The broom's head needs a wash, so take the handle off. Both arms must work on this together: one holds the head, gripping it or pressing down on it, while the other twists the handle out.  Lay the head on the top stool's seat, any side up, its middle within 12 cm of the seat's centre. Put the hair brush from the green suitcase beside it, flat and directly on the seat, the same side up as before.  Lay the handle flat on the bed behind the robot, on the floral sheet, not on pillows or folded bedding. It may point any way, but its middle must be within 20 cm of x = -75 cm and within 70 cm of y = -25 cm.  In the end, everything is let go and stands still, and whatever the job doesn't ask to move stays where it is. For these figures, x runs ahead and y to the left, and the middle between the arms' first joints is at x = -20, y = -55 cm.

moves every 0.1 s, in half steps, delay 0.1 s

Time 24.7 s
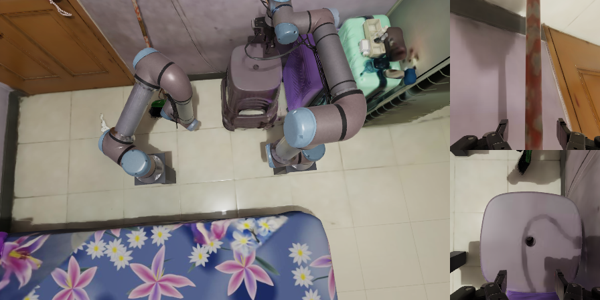C578 R547761427500600500492500600060 L393848445442541570420484442056

L500500500500500500460
L500500500500500500465
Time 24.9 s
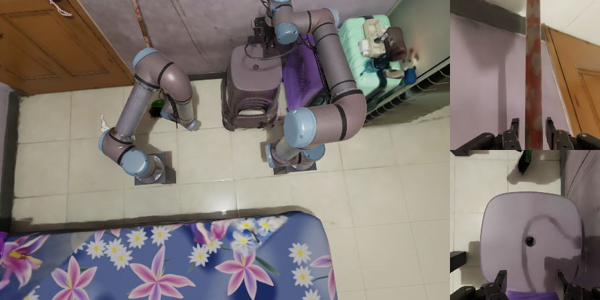C578 R547761427500600500492500600060 L393848445442541570420484442028

L500500500500500500478
L500500500500500500478
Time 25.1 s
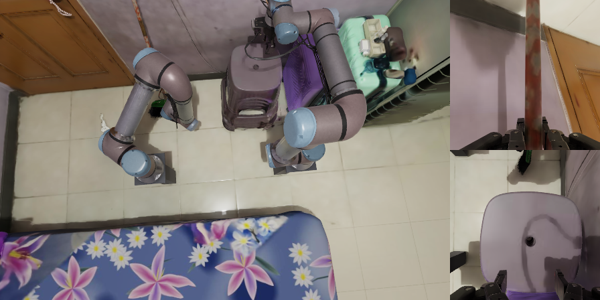C578 R547761427500600500492500600060 L393848445442541570420484442022

L500500500500500500478
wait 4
L494476497501500494490
L489454493505498488490
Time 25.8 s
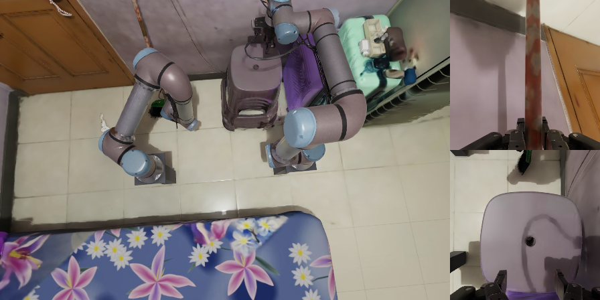C578 R547761427500600500492500600060 L393848445442541570420484442022

L471426488512496471490
L457406486518492454490
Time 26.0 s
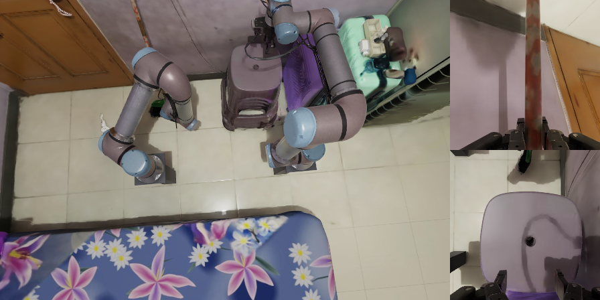C578 R547761427500600500492500600060 L393846444442542570420486442022

L444396485525492440490
L436392481530490431490
